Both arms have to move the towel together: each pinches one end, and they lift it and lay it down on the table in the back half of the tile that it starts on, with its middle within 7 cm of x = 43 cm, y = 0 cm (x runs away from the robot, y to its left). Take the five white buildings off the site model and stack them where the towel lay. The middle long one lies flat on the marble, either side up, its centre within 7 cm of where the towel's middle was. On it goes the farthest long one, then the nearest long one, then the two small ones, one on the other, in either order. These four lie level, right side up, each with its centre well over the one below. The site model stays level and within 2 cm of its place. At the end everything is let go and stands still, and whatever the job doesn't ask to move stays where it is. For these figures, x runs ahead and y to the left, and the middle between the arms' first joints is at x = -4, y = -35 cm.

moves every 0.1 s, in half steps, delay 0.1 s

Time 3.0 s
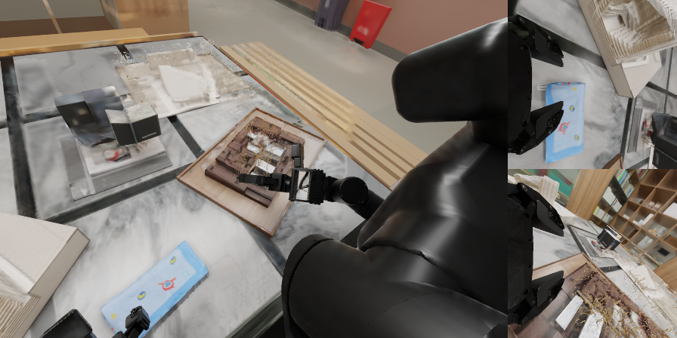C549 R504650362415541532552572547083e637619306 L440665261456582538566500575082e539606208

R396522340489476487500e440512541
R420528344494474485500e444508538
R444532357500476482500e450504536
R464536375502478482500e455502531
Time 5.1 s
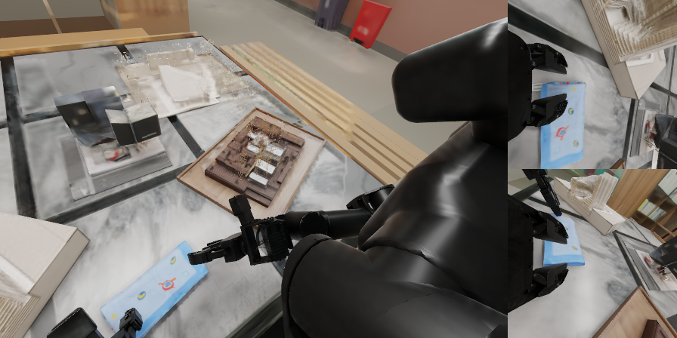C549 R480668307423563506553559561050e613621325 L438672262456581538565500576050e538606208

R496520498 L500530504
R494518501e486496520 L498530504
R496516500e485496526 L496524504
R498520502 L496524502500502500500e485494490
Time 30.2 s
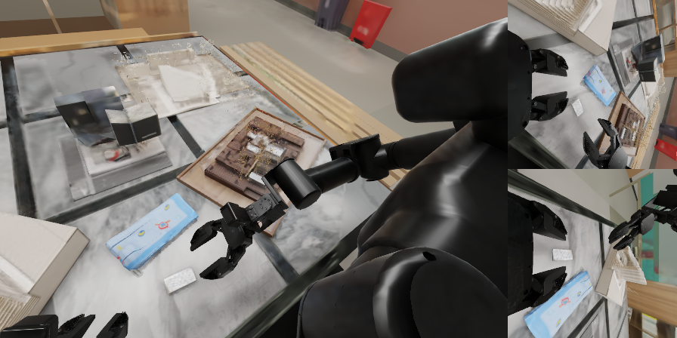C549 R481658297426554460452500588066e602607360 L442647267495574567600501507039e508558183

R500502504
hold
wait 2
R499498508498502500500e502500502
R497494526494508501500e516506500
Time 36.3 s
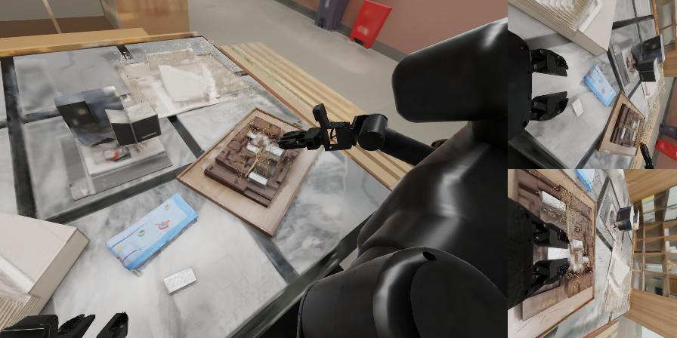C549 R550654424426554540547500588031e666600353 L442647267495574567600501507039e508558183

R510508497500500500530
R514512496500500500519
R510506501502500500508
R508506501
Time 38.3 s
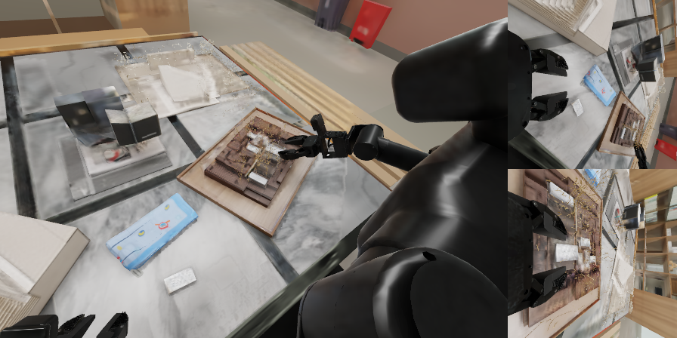C549 R551665424426554540547499588066e664603351 L442647267495574567600501507039e508558183

R488532501
R492516501
R494510499
R494504497498498500460
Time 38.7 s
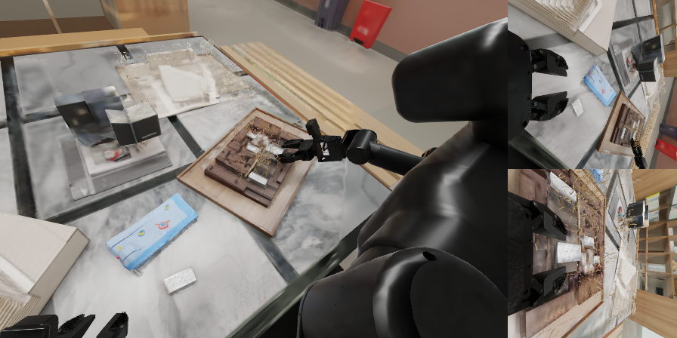C549 R549670425426554540547499588066e660605351 L442647267495574567600501507039e508558183

R496502496498498500460
R496500498500500500460
R498500498500500500460
R498500498500500500460
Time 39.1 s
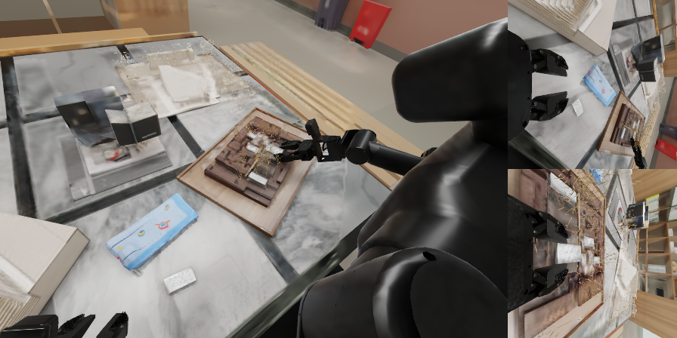C549 R549671425426555539547500589050e660605351 L442647267495574567600501507039e508558183

R498500498500500500460
R498494500
R498488500
R498464500
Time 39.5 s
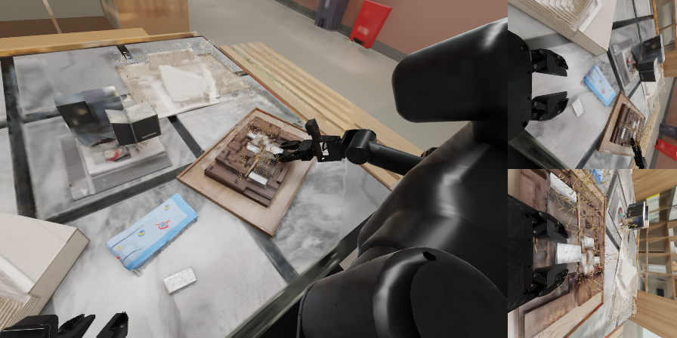C549 R549670425426555539547500588050e660605351 L442647267495574567600501507039e508558183

R498442502
R498412502
R498394500
R498428502
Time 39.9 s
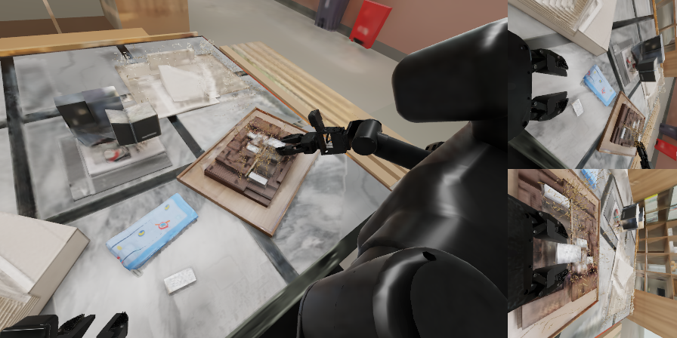C549 R549658425426555539547500588050e663602353 L442647267495574567600501507039e508558183

R498472502
R502502496
hold
hold
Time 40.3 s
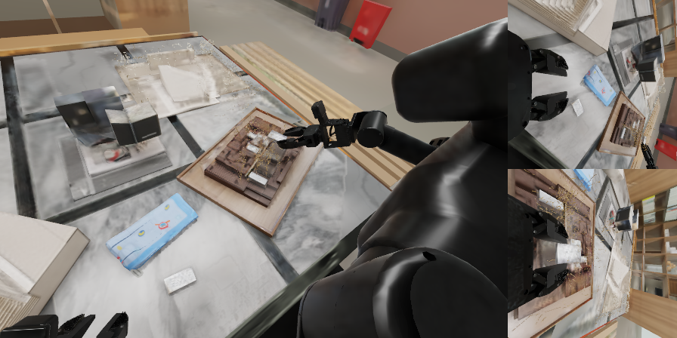C549 R548652425426554539547500588050e664600355 L442647267495574567600501507039e508558183

R495504494e498502498
R480508484496498502490e490508499
R456516465492494505490e480514500
R434522445491492507490e468520503
R412526427489488509490e458524505
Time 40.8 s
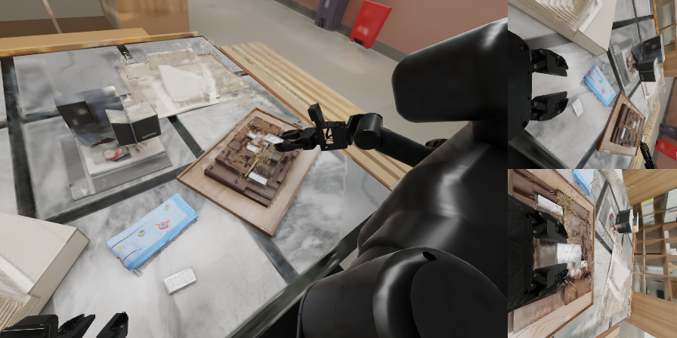C549 R543654421424554536545503589050e662602355 L442647267495574567600501507039e508558183

R395528407487484511490e448528506
R379524390487480511490e438528507
R369520369487478511490e429528510
R363512354487474511490e421524511
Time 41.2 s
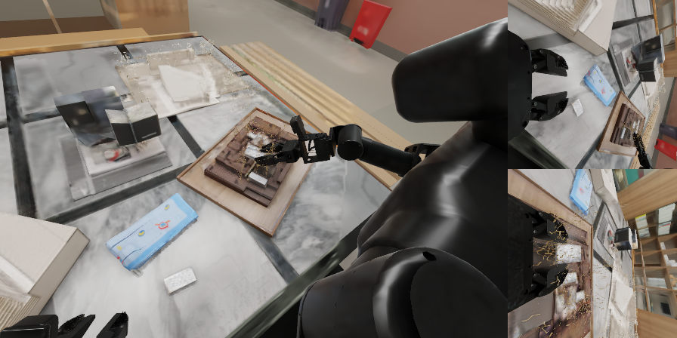C549 R521659401417551523534514593050e651607356 L442647267495574567600501507039e508558183

R364508338489470509490e415520511
R368502325493466509490e409516514
R377498316497464508490e407508514
R393498311501462506490e405502512
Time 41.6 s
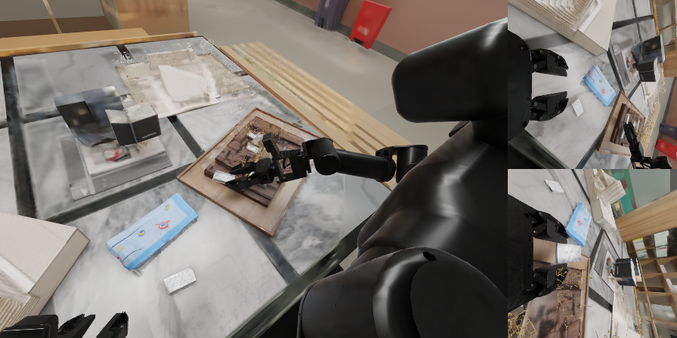C549 R494660368411545501512522597050e634611358 L442647267495574567600501507039e508558183

R413498310504460504490e407496512
R434502318508460503490e409490512
R451508330510462503490e413484512
R469516346514464500490e418480509
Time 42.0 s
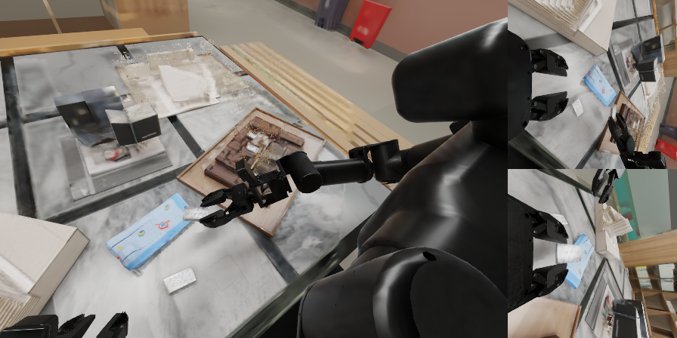C549 R478660331412543478485519597050e616610360 L442647267495574567600501507039e508558183

R485522367516466500490e426478508
R498526390518468500490e434476507
R504532411518472500490e442476506
R508530431518476500490e450478503
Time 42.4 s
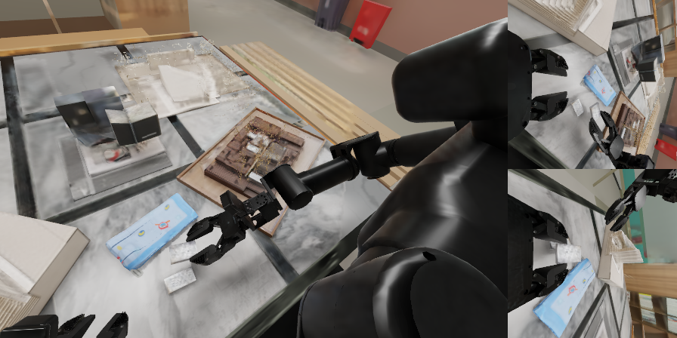C549 R475664305419546464463509593050e602606361 L442647267495574567600501507039e508558183

R511528451516480498490e462480502
R509520469512486499490e472486501
R504512483506492501490e482490502
R501506494e492496501
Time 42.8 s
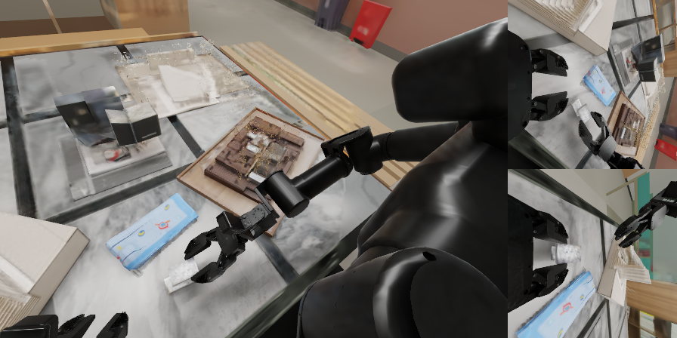C549 R477668296424549458452501588050e595603362 L442647267495574567600501507039e508558183

hold
hold
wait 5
R491514495
R483530490
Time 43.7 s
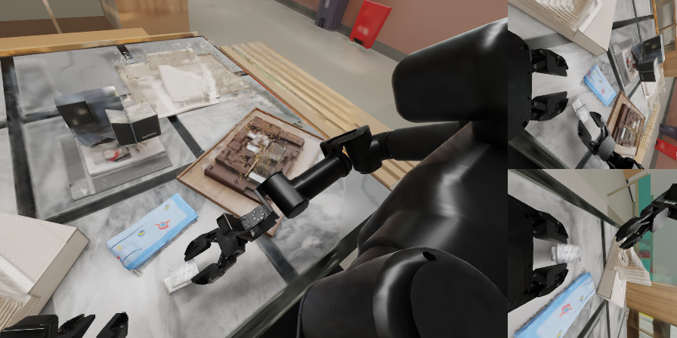C549 R476669295424549458452500588050e593603361 L442647267495574567600501507039e508558183

R487542489
R493548493
R498538498
R502526498
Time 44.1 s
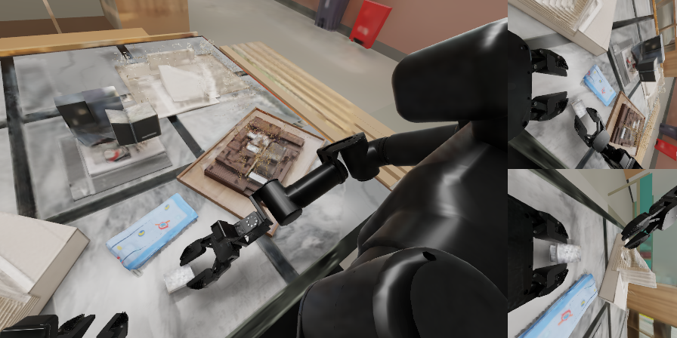C549 R473676294424549458451499587050e591605356 L442647267495574567600501507039e508558183

R502516498
R502510496e509512487
R502506498500500498514e509510489
R500502500498502498514
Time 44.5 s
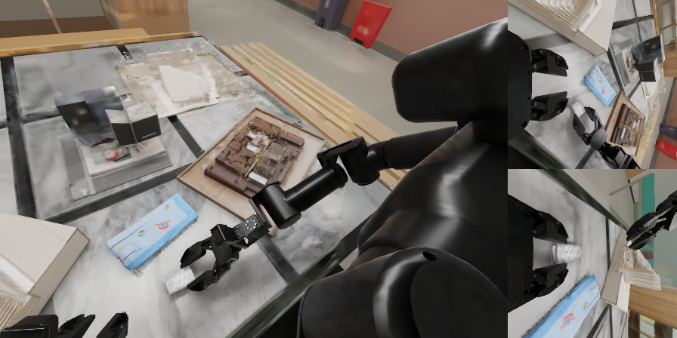C549 R473679293424550458451499587050e591606353 L442647267495574567600501507039e508558183

R500500502500502500512
R502500500500502500506
hold
hold
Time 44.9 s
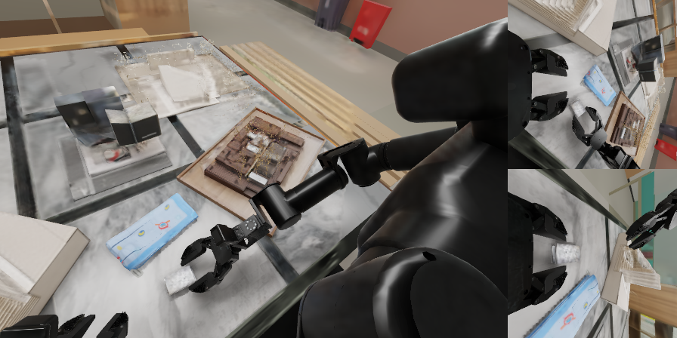C549 R473679293424550458452499588063e591607353 L442647267495574567600501507039e508558183

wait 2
R502490502
R504478504
R509452507
R513432511
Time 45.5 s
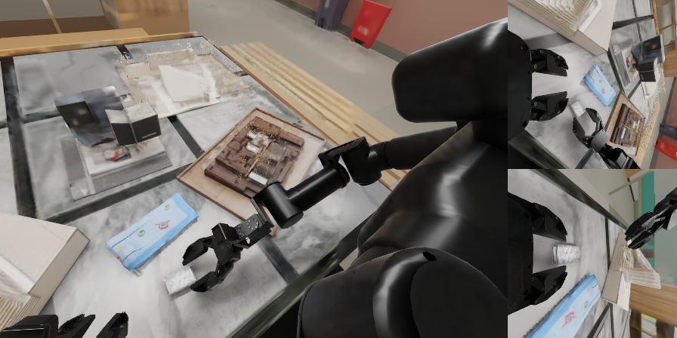C549 R475676294424550459452500588063e593606356 L442647267495574567600501507039e508558183

R522406516500498502479
R532390517500498502479
R517424510500498502482
R502468498498498502492
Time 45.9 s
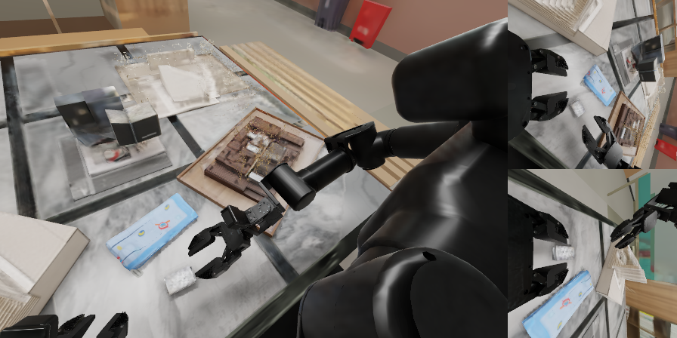C549 R480660297424550459452500588046e598601365 L442647267495574567600501507039e508558183

hold
hold
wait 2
R503502512500504500500e507498505
R513506549500514496500e522492522
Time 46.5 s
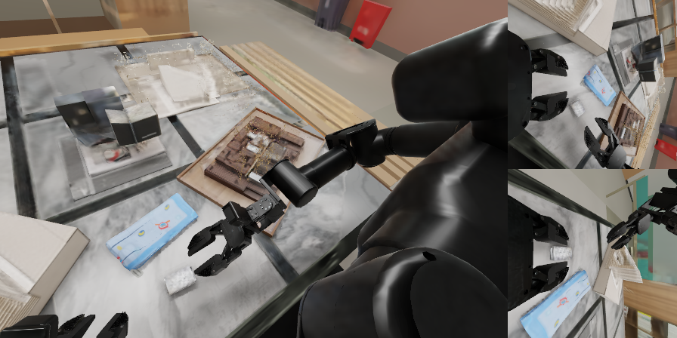C549 R480658297424550459452500588042e599600368 L442647267495574567600501507039e508558183

R531512599499526490500e543480540
R548512646498538486500e562468556
R568510676500548482500e579458562
R589506689502554480500e591450560
